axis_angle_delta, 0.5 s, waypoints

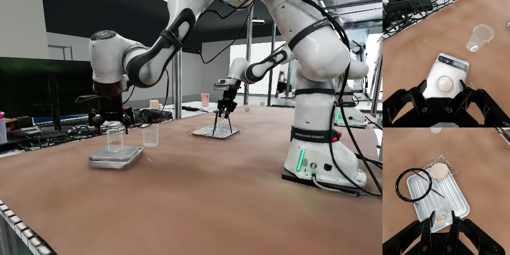R 534 128 87, 11 33 -94, 95 -33 0, 47. L 599 829 108, 34 -26 -90, -61 -79 0, 88. Camera -121 1322 310, 58 -78 -21, -80 -60 0

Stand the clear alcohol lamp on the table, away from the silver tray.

right position: -0.3 -0.1 0.2; rotation: -0.46 0.86 0.23 0.3; gripper: 4.8
left position: -0.3 -0.2 -0.1; rotation: -0.16 0.98 -0.12 0.2; gripper: 8.8
